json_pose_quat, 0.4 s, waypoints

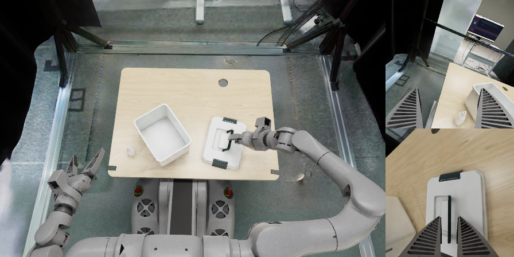R 479 -226 82, 30 43 -85, -19 -84 -50, 32. L 343 365 241, 90 -4 -43, 13 -93 36, 119. Camera 28 -40 1308, 38 0 -93, 2 -100 1
{"right": {"position": [0.479, -0.226, 0.082], "rotation": [0.245, -0.952, 0.133, -0.125], "gripper": 0.032}, "left": {"position": [0.343, 0.365, 0.241], "rotation": [0.119, 0.830, 0.152, 0.523], "gripper": 0.119}}

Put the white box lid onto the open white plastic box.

{"right": {"position": [0.484, -0.219, 0.071], "rotation": [0.248, -0.951, 0.133, -0.124], "gripper": 0.034}, "left": {"rotation": [0.120, 0.830, 0.152, 0.523]}}
